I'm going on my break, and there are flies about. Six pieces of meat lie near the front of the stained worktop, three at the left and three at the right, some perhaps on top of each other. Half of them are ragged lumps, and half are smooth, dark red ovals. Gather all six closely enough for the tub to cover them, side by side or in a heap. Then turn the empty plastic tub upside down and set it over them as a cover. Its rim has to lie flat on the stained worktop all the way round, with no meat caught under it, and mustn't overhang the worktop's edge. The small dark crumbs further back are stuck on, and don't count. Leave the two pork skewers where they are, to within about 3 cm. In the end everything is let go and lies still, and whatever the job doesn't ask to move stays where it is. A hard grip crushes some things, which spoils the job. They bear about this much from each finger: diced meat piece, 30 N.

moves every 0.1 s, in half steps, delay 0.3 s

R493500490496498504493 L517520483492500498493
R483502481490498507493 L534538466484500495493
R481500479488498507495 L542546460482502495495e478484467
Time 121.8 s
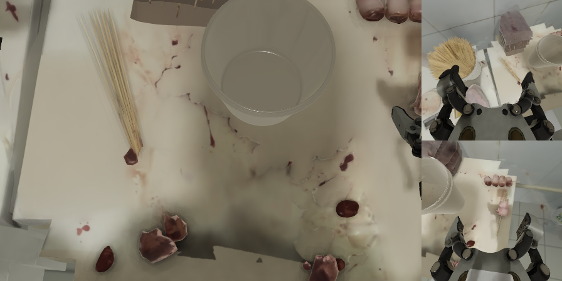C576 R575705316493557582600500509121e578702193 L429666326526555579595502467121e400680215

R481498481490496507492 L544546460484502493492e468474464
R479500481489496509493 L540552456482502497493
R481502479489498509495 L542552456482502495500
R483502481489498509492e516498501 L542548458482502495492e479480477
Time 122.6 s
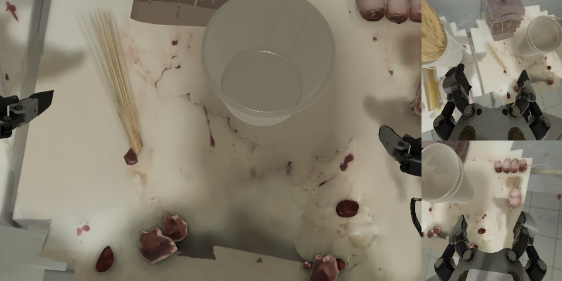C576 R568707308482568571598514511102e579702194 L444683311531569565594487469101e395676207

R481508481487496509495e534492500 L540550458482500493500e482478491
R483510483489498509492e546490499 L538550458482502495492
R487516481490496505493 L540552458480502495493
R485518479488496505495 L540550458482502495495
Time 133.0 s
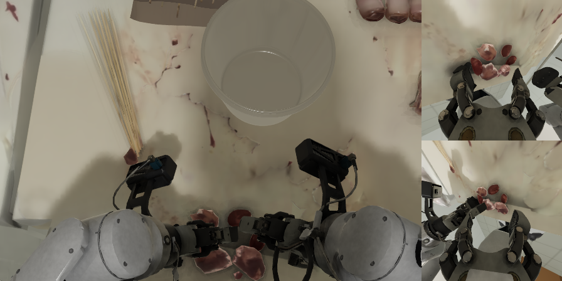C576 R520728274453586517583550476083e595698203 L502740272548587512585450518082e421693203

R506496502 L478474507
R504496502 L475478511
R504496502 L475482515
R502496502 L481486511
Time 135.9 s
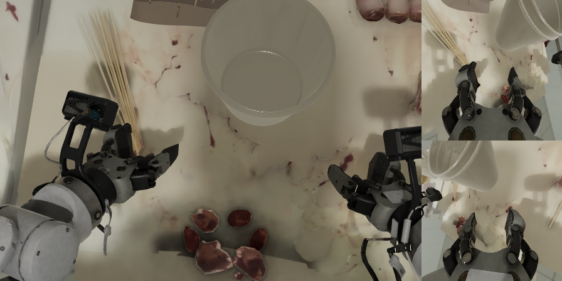C576 R551725301456555571589539525064e604691183 L482727308551555566585460467063e411688198

R506518564534496494495 L513516559534506502500
R500516566534494496493 L517514559534506502494
R496514568532494496500 L517512559534506504500
R496510542518498497500 L512510535518504503500
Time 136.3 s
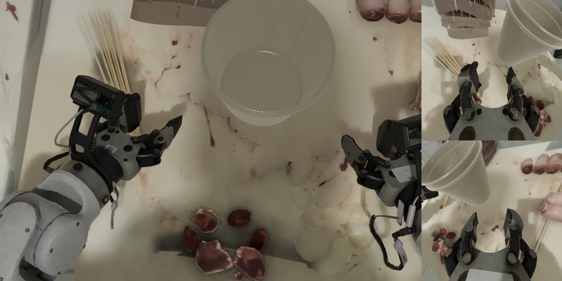C576 R555728315455536582589527537057e602693188 L484730321554536576584472454056e414690204

R492506536516498497500 L510508531516502501500
R488502539522496495500 L514502535524504501500
R490506541520496497500 L514508535520504503500
R491504524512496499500 L509506521510502501500
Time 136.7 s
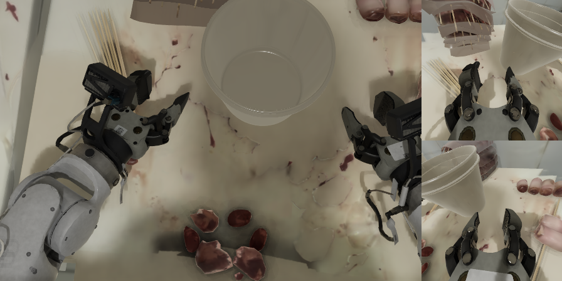C576 R554730325454522586589517543053e599695196 L486730330556522580583482447052e419692211

R493502520510498499493 L509502517510502501493
R491500520510498499493e481508521 L509502517512502501493
R489502519510498499495 L509502519510502501495
R493500518510498501500 L507504514508502502500
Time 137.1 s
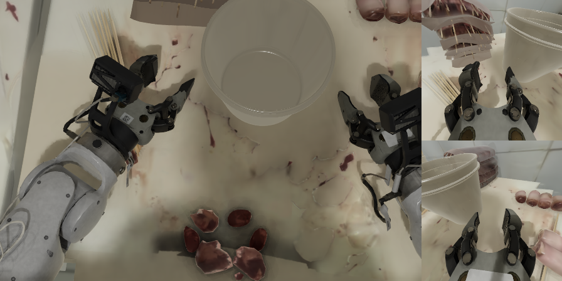C576 R554730331453513587588510546051e597697202 L488731335557513581582489443049e422693217

R493502516506498498500 L507502510506502502500
R493502514506498498500 L507502510506502500500
R491500512506498498500 L507502510506502500500
R491502510506498498500 L505504510506502500500
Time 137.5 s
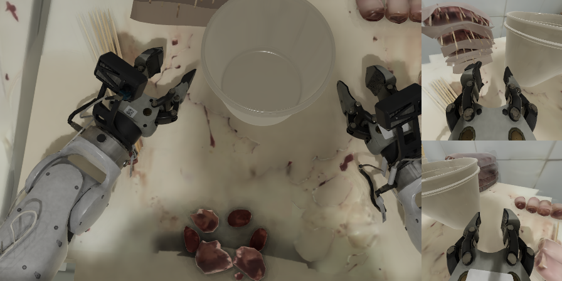C576 R553730334452508587588506548046e594697206 L489731339558508581581494442045e424693221

R491500510 L506502506
R494502506 L504504504
R494502502 L504502500
R494502498 L504502498
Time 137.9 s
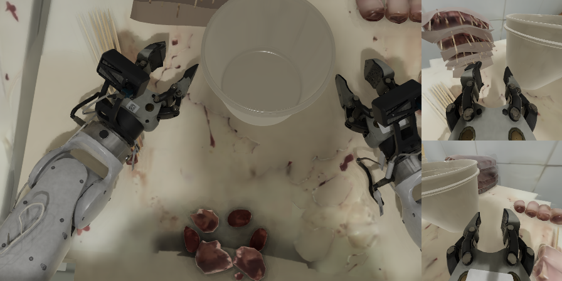C576 R552730337451505587587503549046e593698209 L490731341559505581581496441045e425693223

R494502498 L504502498
R494502498 L504502498
R494502498
R496502498
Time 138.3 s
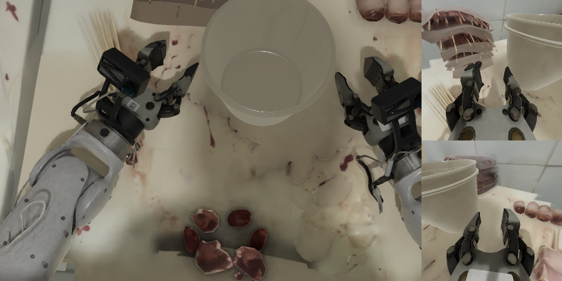C576 R552730337451504587587503549046e593698209 L490731341559505581581496441045e426693224

hold
hold
hold
R478500503 L526500501
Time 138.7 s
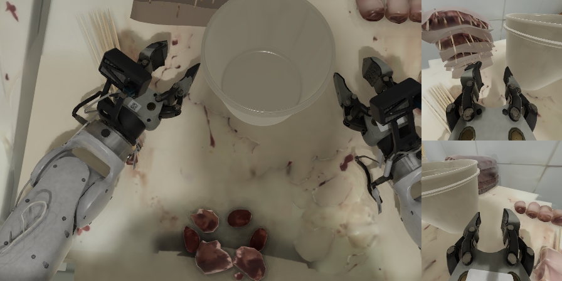C576 R551730337451504587587503549046e592698210 L490731341559505580581496441045e427693224

R458500508 L552500501
R454498505 L554498499
R466496504 L536500498
R470494502 L526496497
R466490498 L533492492
R466476490 L531476484
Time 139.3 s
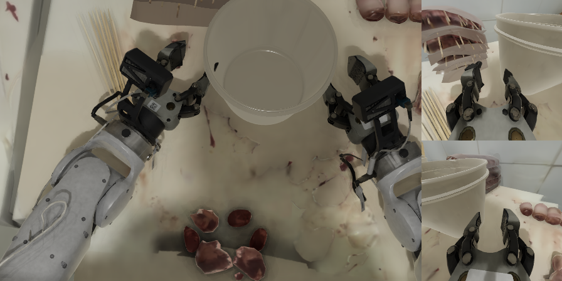C576 R546730338452505588588503548045e590699210 L497731342558505581582496442043e430694225

R467462482498494502500 L531462476498506498500
R466454470490492503500 L530454466488508497500
R464452462482492505500 L528450459480508497500
R466464470490492505500 L528460469490508495500
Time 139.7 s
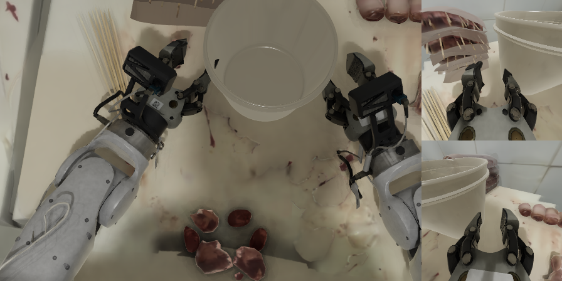C576 R546728338454507589589503545042e590699208 L497729341556507582583497444041e429694223

R467478482500492504500 L529476480500508496500
R467494488500492502500 L529490484500508498500
R466494490500492504500 L529490486500508496500
R466492490502492504500 L529490486502508496500
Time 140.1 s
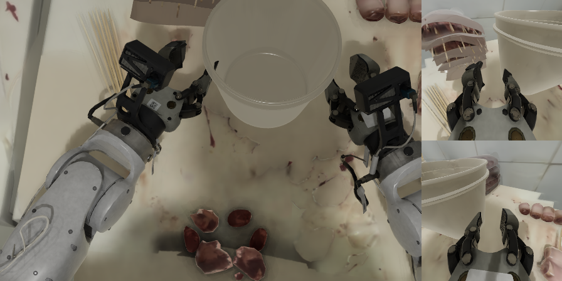C576 R545723335455514588589507545041e592699204 L497724338556514581583492444041e426694219

R466492490502492504500 L529490486502508496500
R467494488500490502500 L529492486500506498500
R467494488500490502500 L529494486500506498500
R466492490502492504500 L529492486500508496500
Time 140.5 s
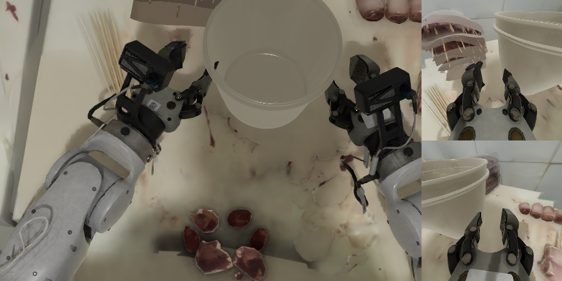C576 R546722335455513588589508545041e592699204 L497724338556514581583492444041e425694219

R468492490502492504500 L531492486500508496500
R468494490500492502500 L531492486500508496500
R466494490500492502500 L529492486500508496500
R466492490502492504500 L529492486500508496500
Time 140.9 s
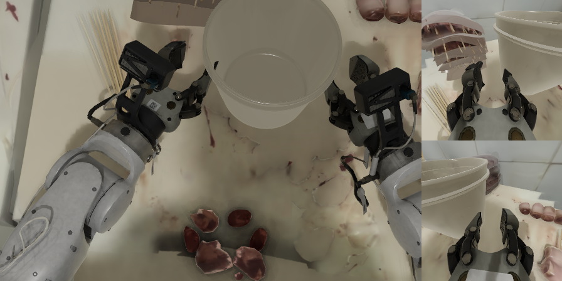C576 R545722335454513588589507545041e592699204 L497724338556514581583492444041e425694219

R466492490502492504500 L529492486500508496500
R466494490500492502500 L529492486500508498500
R464492470484492503500 L526492467484506497500
R463490452468492506500 L523490447468506498500
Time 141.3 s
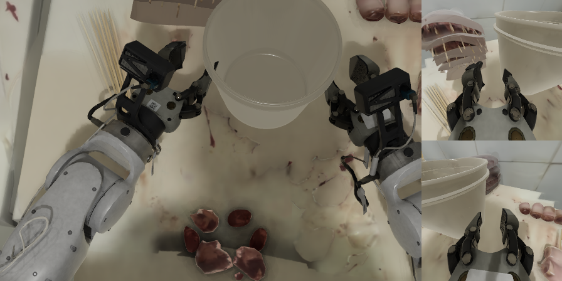C576 R545723335454513588589507545041e592698203 L497724338556514581583492444041e425694218

R461482446464492508500 L521480443464508498500
R461484450466492508500 L519480447464508496500
R458482454466492508500 L517482451464506496500
R458486456464492508500 L517486453464506496500
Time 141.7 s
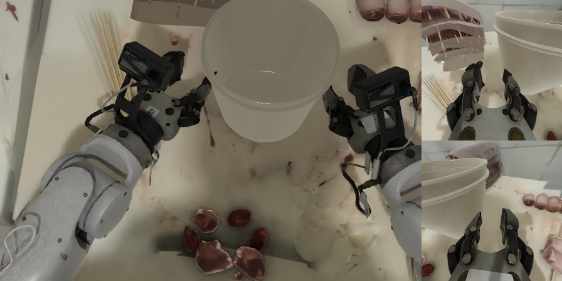C576 R545724329455531583589518542041e593698201 L496725332556532577583482447041e423693215

R458484462466492508500 L514484457464508496500
R458482466466492508500 L514484461464508496500
R461480474466494508500 L516484471464506496500
R465482480465494510500 L517484477464506498500
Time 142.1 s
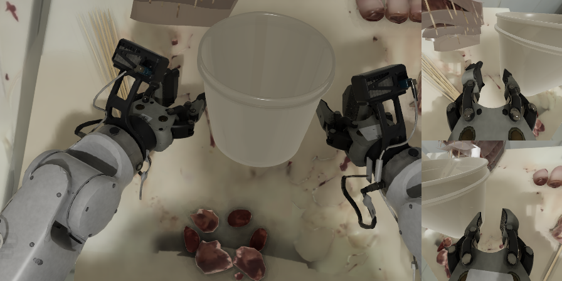C576 R542725321454553571589531535041e593698201 L494726323555553565583468455041e420693215

R467486488465494510500 L519486483464506498500
R472492492464494508500 L523490489464504496500
R472498492464494508500 L523500491464504496500
R474504493464496508500 L521504491464504496500
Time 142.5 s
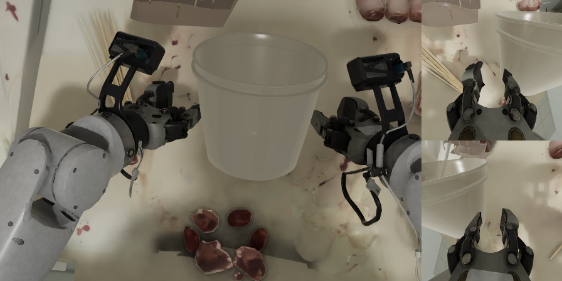C576 R541725317452569554588542524041e593697209 L493726319554570547584458465041e420691222

R474510493464496508500 L521510489462504496500
R476514495464496508500 L521514489462504498500
R478516495462496508500e514468565 L521518489460504498500
R478516493462496508500e520462565 L521520489460504498500
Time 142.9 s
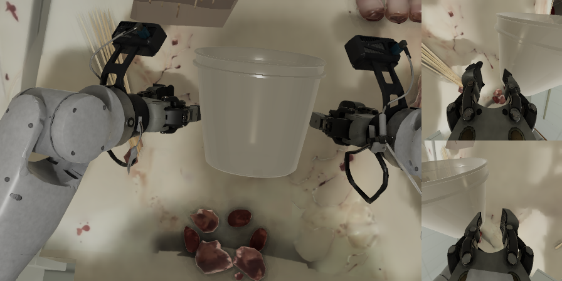C576 R541728315451581533587549511041e592695221 L492729318554580526584450479041e424689232

R488514493480496505500 L525514491478504495500e496476540
R490512499496496504500 L520510493494504494500e479482519
R492504496500496506500e522486507 L502508492
R502502498e532480508 L494504498
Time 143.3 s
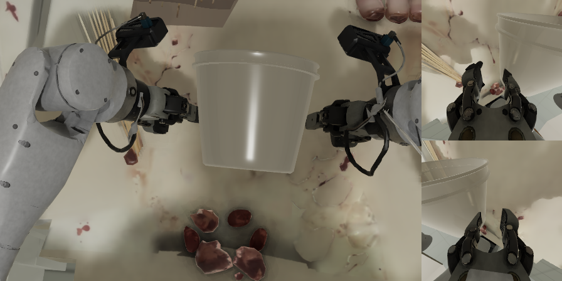C576 R541734315449585514586552499041e594690231 L493733318554584507584447492041e426686241

R520502499504498500500 L486498503506502496500
R528500502510498499500 L476498505510500499500e460488490
R524498501508500498500 L476500503508498500500e460486494
R518496503518502499500e538492472 L480500505520500501500
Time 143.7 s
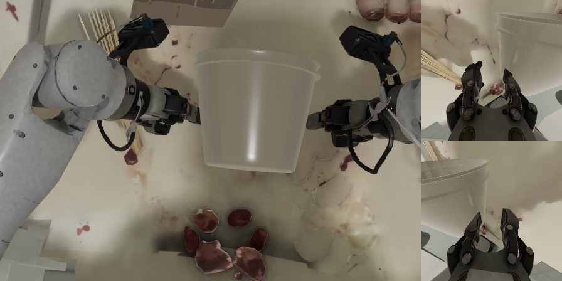C576 R541735315446583514584554501044e598688231 L492735317555583506583446489043e422684243

R516494507534500498500e545496454 L488496507534502498500
R516502499538498496500 L488500503538500498500
R508502498536500496500 L494498502538500498500
R506500498536500498500 L498498500536500498500
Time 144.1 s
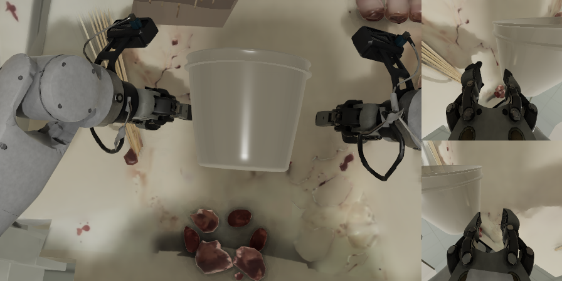C576 R545733317447580527585552510044e603688226 L488734319556581520583447480044e416684238

R502498498536500498500 L496498500536500498500
R504502498536502496500 L496498500536500498500
R502500498536500498500 L496500500536500498500
R504500496536500498500 L498500500536500498500
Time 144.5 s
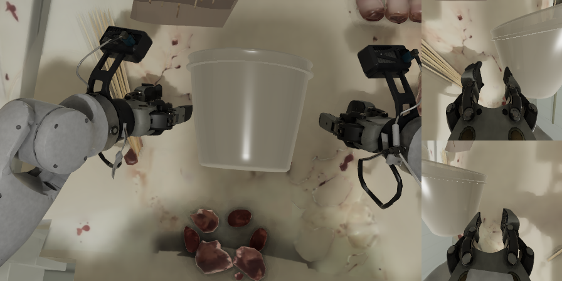C576 R546733318449570549586546524044e607689214 L488734321557571542582454466044e412686227

R506500498536500496500 L496500498536500498500
R502500498534500498500 L498500496536500498500
R502500498534500498500 L498500496536500498500
R502504496536500498500 L498502496536500498500
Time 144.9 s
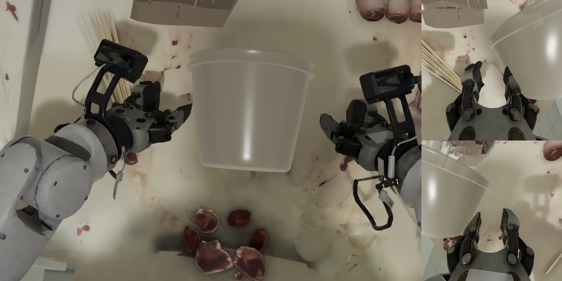C576 R546732319450554567586535536044e608690205 L487733322558555560581464454044e410687218

R502504496536500498500 L498504496536500498500
R500504496534500498500 L500504496534500498500
R498502498534500498500e479514483 L500504496534500498500
R500502498534500498500e475514487 L500502498536500498500
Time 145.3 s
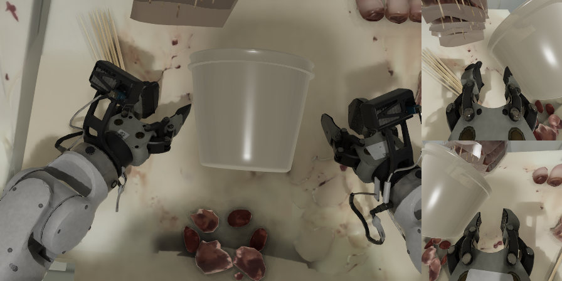C576 R546730319450533580587522544044e607691199 L487731323559534573581478446044e410688213

R502502500536502498500 L500502496536500498500
R504504500520502499500 L500504496518500499500
R498508498 L500506500
hold
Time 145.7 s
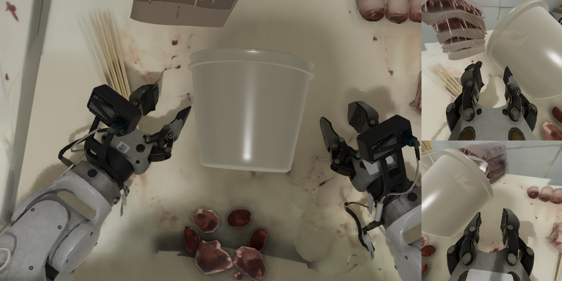C576 R546729319451511586587507549044e604693196 L487730323559511580581492441044e412689211

hold
hold
hold
hold
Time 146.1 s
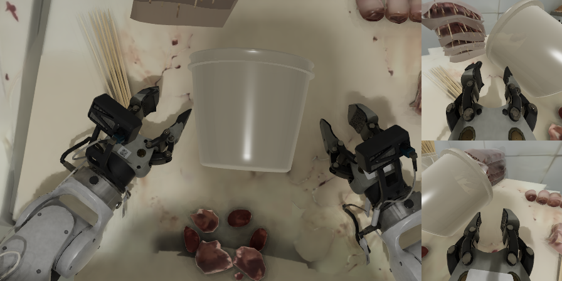C576 R545730319451510586587507549044e602694197 L488731323559511580581493442044e414690211

R476500503500498500500 L512502495500498500500
R454502503500496500500 L525504489500496500500
R462504500 L523502487
R476502501 L521500491
R478502501 L524500497
R474496499 L528494496
R468490494 L531486492
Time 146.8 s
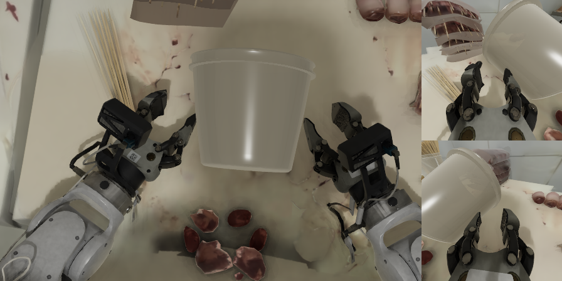C576 R540730319450510586586507550044e600695198 L490732322557511581582493443044e415691210

R469466488484494501500 L529462484484504497500
R471442482468492504500 L529438480468506496500
R471446482482492505500 L529442482482508495500
R471470486500492504500 L527464485500508496500
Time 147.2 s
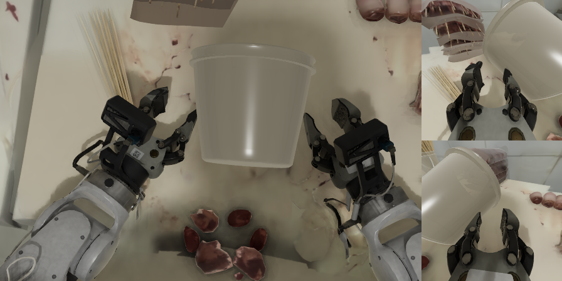C576 R540730321453516587588508546042e600695198 L491731323554517582584491447041e415691210

R471498484500492504500 L527492483500508496500
R471496484500492504500 L527492483500508496500
R471498484500492502500 L527492483500506496500
R471496486500492502500 L527492485500506496500
